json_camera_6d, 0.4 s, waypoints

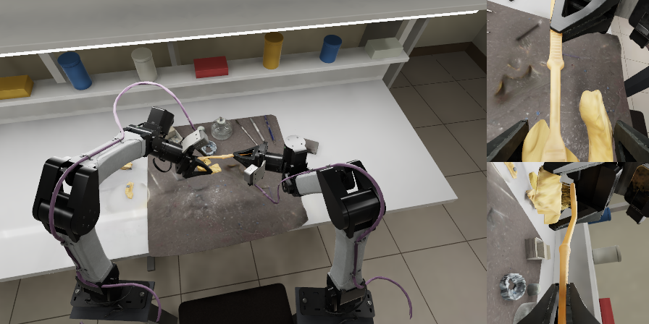R -18 -19 910, -96 -18 20, -1 -73 -69, 5. L -112 7 892, 81 32 49, 22 61 -76, 62. Camera 924, 2 -54 -84
{"right": {"position": [-0.018, -0.019, 0.910], "rotation": [-0.273, 0.661, -0.699, -0.008, -0.728, -0.686], "gripper": 0.005}, "left": {"position": [-0.112, 0.007, 0.892], "rotation": [0.541, -0.726, -0.423, 0.225, 0.610, -0.760], "gripper": 0.062}}

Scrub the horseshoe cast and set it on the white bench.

{"right": {"position": [0.005, -0.027, 0.923], "rotation": [-0.334, 0.642, -0.690, -0.011, -0.735, -0.678], "gripper": 0.000}, "left": {"position": [-0.113, 0.005, 0.890], "rotation": [0.565, -0.634, -0.528, 0.149, 0.708, -0.690], "gripper": 0.022}}
